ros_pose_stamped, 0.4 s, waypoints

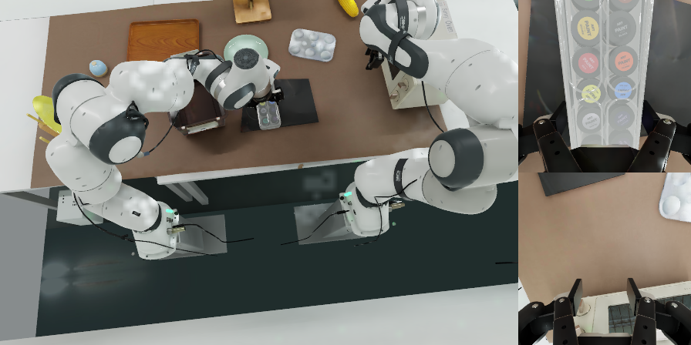R 410 -424 201, -1 0 -100, 98 -18 -1, 57. L 362 -68 46, 10 -19 -98, 3 -98 19, 82. Camera -209 7 1086, 28 -2 -96, -10 -99 -1
right_pose: {position: {x: 0.4098, y: -0.4236, z: 0.2011}, orientation: {x: -0.769, y: -0.639, z: 0.001, w: 0.003}}
right_gripper: {position: 0.0569}
left_pose: {position: {x: 0.3619, y: -0.0678, z: 0.0461}, orientation: {x: 0.994, y: 0.019, z: 0.048, w: 0.096}}
left_gripper: {position: 0.0823}

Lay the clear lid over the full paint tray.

right_pose: {position: {x: 0.4098, y: -0.4237, z: 0.2011}, orientation: {x: -0.769, y: -0.640, z: 0.002, w: 0.002}}
right_gripper: {position: 0.0574}
left_pose: {position: {x: 0.3637, y: -0.0739, z: 0.0458}, orientation: {x: 0.995, y: 0.018, z: 0.044, w: 0.089}}
left_gripper: {position: 0.0819}
